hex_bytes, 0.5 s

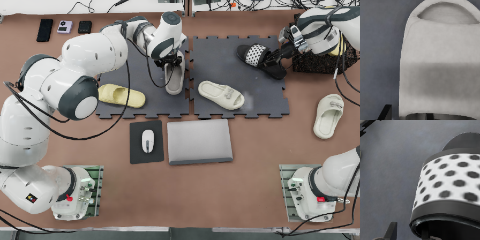R 399 956 624, -67 74 -6, 41 44 80, 31. L -88 970 616, -12 99 3, 99 12 6, 40. Camera 1036, -2 95 32, 100 2 0

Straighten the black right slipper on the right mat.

8077FC8048077F4800FEE81380980A7FE8027F98AE
